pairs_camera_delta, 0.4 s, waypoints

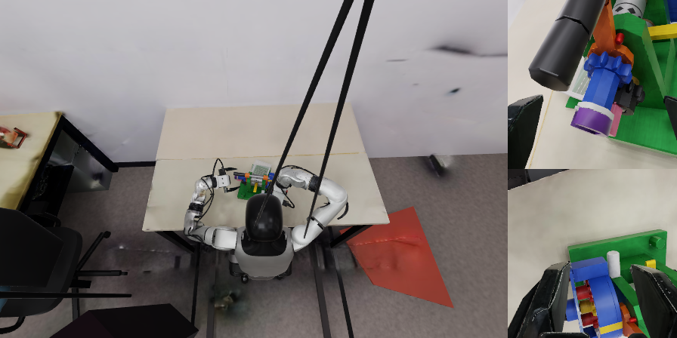R 83 120 993, -24 56 80, -94 -34 -4, 41. L -84 45 1092, 85 -14 50, 17 99 -1, 81. Camera 1119, -1 -49 -87

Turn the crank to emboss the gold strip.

R: position x=+37 y=-15 z=+11 rotation rx=-7.8 ry=-9.9 rz=+15.6 grip=+1 | L: position x=-4 y=+0 z=+5 rotation rx=-1.2 ry=-1.2 rz=-0.4 grip=+1
